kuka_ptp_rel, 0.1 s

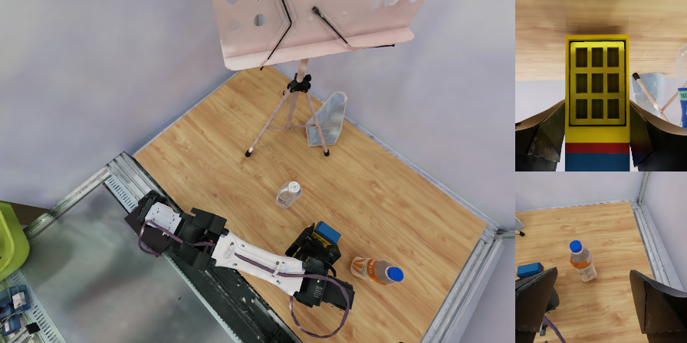R joints -3 27 61 -44 2 4, 188 -322 346, 98 -10 -18, -11 -99 -5, 85. L joints -69 137 118 -62 -36 109, 305 -119 83, 58 10 -81, -11 99 4, 64. Camera 151 -2 750, 24 23 -94, 69 -73 0

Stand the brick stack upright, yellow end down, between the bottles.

R: PTP_REL {A1 0.95, A2 -0.04, A3 0.02, A4 -0.07, A5 0.91, A6 0.16}
R: GRIP(85.6)
L: PTP_REL {A1 -0.01, A2 0.23, A3 -0.15, A4 0.34, A5 0.04, A6 -0.04}
L: GRIP(23.3)
